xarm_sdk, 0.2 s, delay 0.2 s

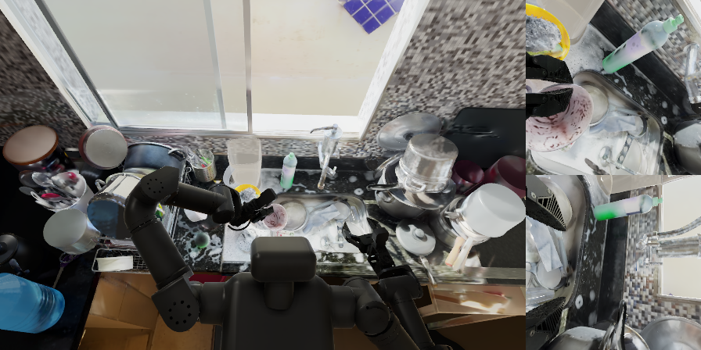R 402 -353 245, 92 20 -35, 21 -98 -1, 95. L 437 7 259, 50 -43 -75, -80 -57 -21, 6. Camera -119 48 1413, 53 -1 -85, 2 -100 2
right.set_servo_cartesian([401.8, -353.3, 244.6, -179.1, -69.6, 11.3])
right.set_gripper_position(850)
left.set_servo_cartesian([437.4, 7.0, 259.3, -164.6, -39.2, -64.4])
left.set_gripper_position(55)

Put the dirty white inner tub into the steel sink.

right.set_servo_cartesian([401.7, -353.3, 244.4, -179.2, -69.6, 11.5])
right.set_gripper_position(847)
left.set_servo_cartesian([458.0, -50.8, 242.5, -177.1, -44.5, -58.2])
left.set_gripper_position(5)
